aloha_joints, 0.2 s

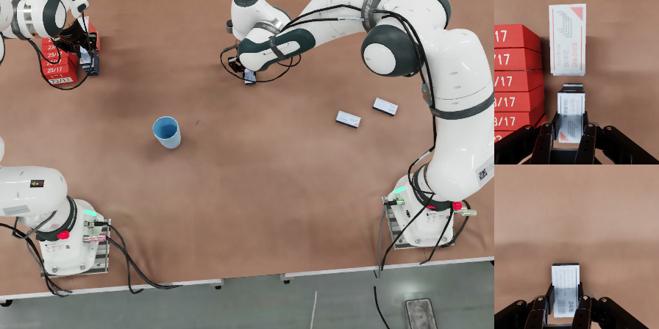R joints 34 44 11 -94 -11 137 49, 479 -48 21, 0 -1 -100, 5 -100 1, 35. L joints -4 21 0 -125 2 145 -7, 563 502 78, 0 0 -100, 4 -100 0, 35. Camera -277 4 1184, 34 -2 -94, -8 -100 -1
[-0.063, 0.360, -0.001, -2.175, 0.028, 2.530, -0.116, 0.39, 0.600, 0.772, 0.196, -1.642, -0.199, 2.390, 0.858, 0.39]

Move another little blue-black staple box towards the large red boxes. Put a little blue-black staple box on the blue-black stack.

[-0.063, 0.367, 0.000, -2.167, 0.028, 2.527, -0.117, 0.00, 0.597, 0.769, 0.199, -1.644, -0.197, 2.390, 0.854, 0.00]
